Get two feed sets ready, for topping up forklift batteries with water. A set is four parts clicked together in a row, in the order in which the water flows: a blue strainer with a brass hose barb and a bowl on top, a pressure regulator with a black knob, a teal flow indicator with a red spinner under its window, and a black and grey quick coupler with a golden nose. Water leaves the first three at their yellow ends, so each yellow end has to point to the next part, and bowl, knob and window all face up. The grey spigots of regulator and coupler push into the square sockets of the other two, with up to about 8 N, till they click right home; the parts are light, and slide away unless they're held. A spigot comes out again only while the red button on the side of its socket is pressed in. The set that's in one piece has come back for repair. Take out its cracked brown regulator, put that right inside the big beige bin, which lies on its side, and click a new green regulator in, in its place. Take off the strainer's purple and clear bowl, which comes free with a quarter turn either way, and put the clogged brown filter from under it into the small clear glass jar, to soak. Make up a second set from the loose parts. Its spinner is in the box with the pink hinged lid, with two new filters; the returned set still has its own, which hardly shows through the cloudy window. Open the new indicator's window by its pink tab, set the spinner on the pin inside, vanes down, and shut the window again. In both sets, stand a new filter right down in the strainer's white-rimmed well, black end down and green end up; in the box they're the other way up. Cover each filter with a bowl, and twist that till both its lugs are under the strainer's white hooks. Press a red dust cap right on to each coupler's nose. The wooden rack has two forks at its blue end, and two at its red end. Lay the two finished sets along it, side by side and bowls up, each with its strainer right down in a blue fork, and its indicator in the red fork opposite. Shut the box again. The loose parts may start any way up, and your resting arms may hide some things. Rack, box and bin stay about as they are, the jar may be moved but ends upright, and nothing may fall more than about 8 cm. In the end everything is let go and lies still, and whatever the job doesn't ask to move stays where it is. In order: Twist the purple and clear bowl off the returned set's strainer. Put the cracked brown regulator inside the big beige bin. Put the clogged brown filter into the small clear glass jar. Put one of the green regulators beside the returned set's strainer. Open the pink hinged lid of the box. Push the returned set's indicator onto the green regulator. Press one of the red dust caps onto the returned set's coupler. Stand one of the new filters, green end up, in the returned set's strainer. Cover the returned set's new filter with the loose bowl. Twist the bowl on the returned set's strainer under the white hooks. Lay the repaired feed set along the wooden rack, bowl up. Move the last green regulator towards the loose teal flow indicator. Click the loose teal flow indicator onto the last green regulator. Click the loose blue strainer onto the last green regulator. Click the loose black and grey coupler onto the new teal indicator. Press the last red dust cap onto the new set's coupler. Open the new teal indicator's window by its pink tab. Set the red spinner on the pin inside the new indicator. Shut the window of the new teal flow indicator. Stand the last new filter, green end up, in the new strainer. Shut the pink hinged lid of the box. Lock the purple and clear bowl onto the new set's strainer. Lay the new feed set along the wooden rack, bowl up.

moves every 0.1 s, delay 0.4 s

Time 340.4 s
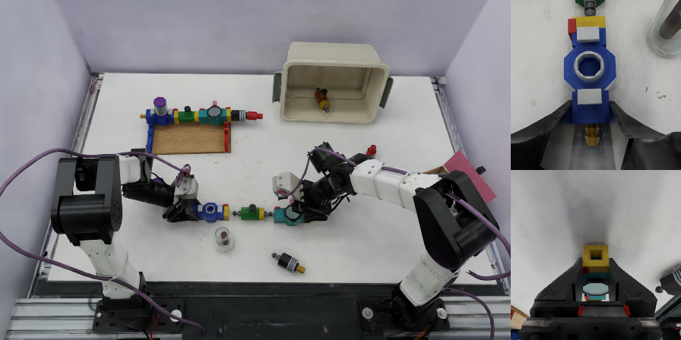C558 R540735357450586500500500400030 L473734359587548499499499400030

R500500503 L502498500
R500500503
R500500503
R500500502
hold
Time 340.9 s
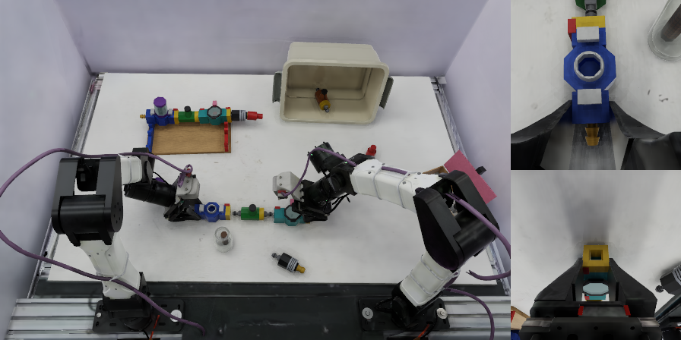C558 R540735357450586500499499400030 L474734360587549499498500400030

hold
hold
hold
hold
L500500499
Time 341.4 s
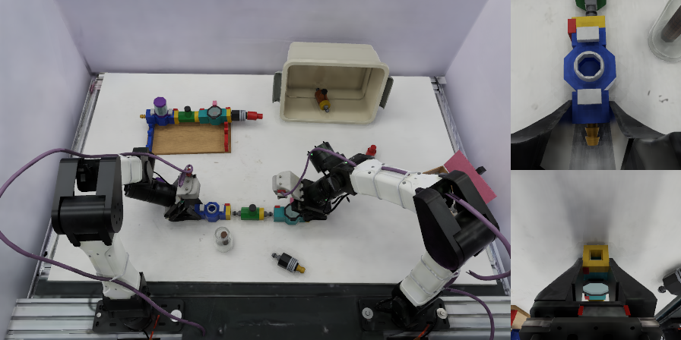C558 R540735358450587501499501400030 L474734360587549499498500400030

L500500498
R498500500 L502500498
R497500500 L503500498
R496500500 L504500499
R495500501 L505500501
R495500502 L505500502
R495500502 L506500502
R492501501499501500490 L509500503
R489501501 L512500504502499500490
